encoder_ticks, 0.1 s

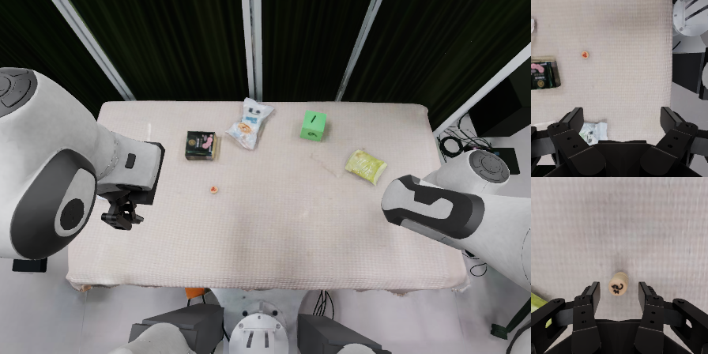R joints -5 8 -10 -149 4 158 24, 420 -370 70, 0 0 -100, -100 -3 0, 44. L joints -1 -41 1 -154 1 113 45, 330 253 317, 1 0 -100, -100 0 -1, 85. Camera 192 1 853, 35 3 -94, 9 -100 0
1991,2145,1934,347,2097,3845,2321,44,2037,1580,2061,299,2060,3335,2555,85

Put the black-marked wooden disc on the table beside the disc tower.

1991,2165,1939,351,2109,3861,2314,44,2037,1580,2061,299,2060,3335,2555,85
